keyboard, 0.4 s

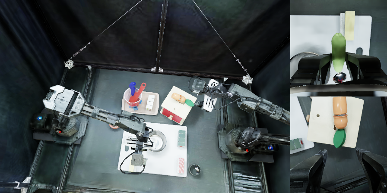R 276 841 400, -35 90 26, 35 -14 93, 52. L -15 935 171, -6 98 -20, -99 -4 10, 19. Camera 1056, 1 90 44, 100 -1 0

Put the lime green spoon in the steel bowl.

L> d11 r4 w2 k1 x12
